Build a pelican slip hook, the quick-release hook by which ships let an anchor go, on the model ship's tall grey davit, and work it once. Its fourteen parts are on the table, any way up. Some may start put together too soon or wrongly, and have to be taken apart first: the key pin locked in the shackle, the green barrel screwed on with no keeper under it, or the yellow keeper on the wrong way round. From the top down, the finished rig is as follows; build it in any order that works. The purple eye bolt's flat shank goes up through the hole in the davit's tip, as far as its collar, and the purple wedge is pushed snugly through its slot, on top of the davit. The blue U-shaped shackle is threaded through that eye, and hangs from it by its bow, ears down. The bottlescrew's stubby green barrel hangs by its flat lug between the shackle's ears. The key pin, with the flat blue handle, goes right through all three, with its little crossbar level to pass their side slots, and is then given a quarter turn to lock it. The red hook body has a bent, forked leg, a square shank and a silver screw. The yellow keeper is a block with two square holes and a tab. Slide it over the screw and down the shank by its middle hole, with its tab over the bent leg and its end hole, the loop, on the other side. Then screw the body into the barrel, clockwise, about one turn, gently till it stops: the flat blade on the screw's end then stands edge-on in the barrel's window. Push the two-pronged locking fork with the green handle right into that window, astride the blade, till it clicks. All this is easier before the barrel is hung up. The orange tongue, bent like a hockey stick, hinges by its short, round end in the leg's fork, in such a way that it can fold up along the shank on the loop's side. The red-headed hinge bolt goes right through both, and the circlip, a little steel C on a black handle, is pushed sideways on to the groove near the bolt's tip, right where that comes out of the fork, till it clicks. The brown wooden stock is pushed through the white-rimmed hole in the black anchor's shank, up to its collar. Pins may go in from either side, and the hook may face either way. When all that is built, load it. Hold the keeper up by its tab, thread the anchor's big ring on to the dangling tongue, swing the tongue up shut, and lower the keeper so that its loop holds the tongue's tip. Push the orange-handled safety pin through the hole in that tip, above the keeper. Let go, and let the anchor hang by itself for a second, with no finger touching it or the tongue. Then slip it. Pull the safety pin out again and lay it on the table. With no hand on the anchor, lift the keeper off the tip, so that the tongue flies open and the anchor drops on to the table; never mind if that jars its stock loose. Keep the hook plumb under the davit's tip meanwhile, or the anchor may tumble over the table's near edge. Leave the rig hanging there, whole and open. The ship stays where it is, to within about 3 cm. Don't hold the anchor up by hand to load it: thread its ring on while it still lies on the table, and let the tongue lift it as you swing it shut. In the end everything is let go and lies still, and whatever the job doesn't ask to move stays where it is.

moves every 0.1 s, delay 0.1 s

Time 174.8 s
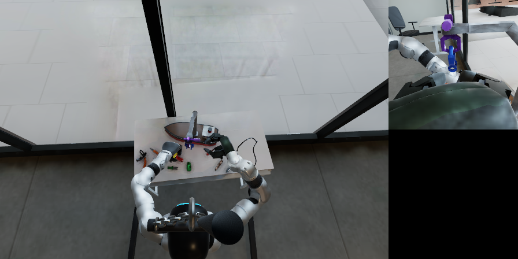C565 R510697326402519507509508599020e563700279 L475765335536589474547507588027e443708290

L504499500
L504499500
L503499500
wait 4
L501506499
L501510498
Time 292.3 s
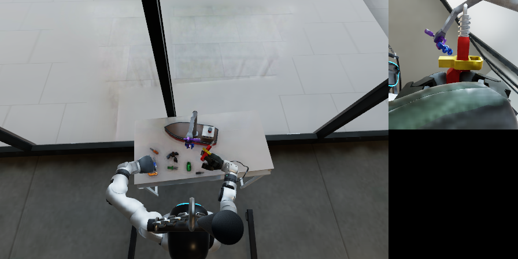C565 R509736326449414507439542567016e534730278 L432760314478596485593526524019e424694278

R492494490498501525490 L499501507509480492500
R492494490498501525490 L499501508510480492500
R494494490499502525490 L498501507509480492500
R495495490500502523490 L499501507508481493500
R497496493500502517490 L499500507507486495500
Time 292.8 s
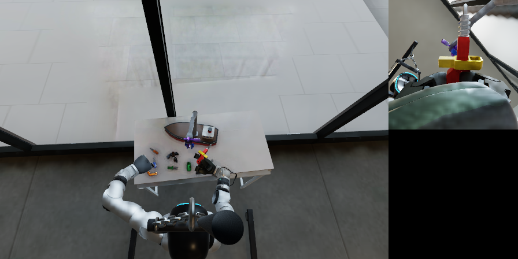C565 R505734322478403510429523567016e529732276 L431762315489599490585514550019e421695274

R501497497500502509490 L500502505505490496500
R503498499500501505490 L500505504504493497500e498509495
R503499499500501503490 L500506504504493497500e499510495
R502499499 L500506504504494497500
R502498500 L499504507505494498500
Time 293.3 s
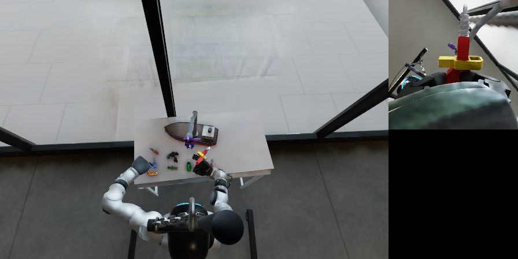C565 R504734321487401510428516568016e527733275 L430765316495600494578508563019e420698272

R501498500e505500500 L499503504503496498500
Re505500500 L501501503502497498500
L500499502
L501499502
L502499502
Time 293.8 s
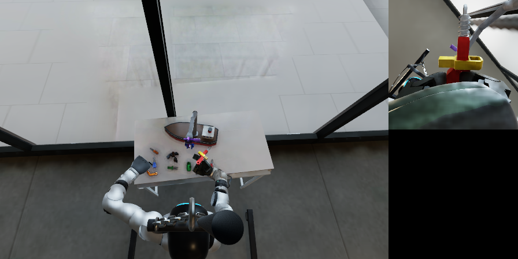C565 R505733321490401510429514568016e528733275 L430766317495600496576506565019e420699272

L502500501
hold
hold
hold
hold
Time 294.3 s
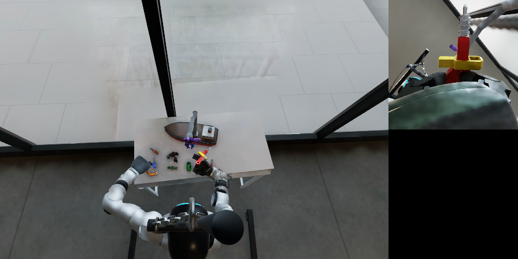C565 R505733321490401510429515568016e528733274 L430765317496600497575505566019e420700272

hold
L505500502501502500500
L509500503501503500500
L506505503
L503509502
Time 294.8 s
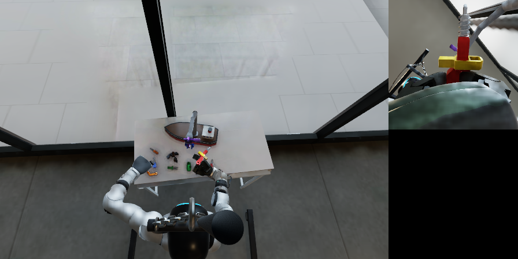C565 R505733321490401510429515568016e528733274 L432766317497600497576504565019e421700272

L498510501
L495509500
L496507500
L497507499
L497506498
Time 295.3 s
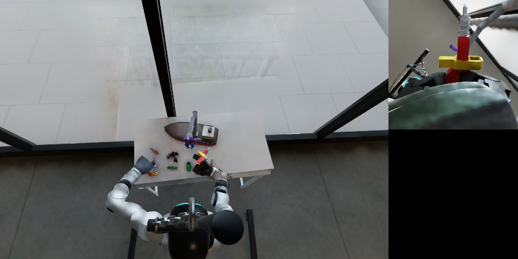C565 R505733321490401510429515568016e528733274 L433770318498600498576502565019e422703274

L498506499499501501496
L497505499
L497505498499500502489
L497505498499500502491
L497504499500500501485
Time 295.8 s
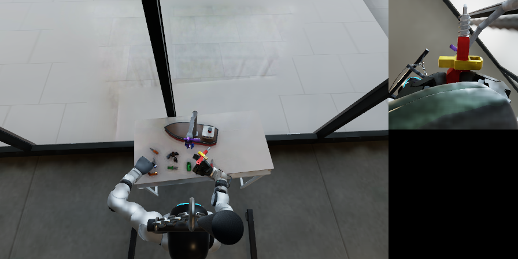C565 R505733321490401510429515568016e528733274 L433772318498600498576503565014e423705274

L498503499499501501488
L497502498499501501495
L497502498499500502495
L498502498499500502495
L498502498
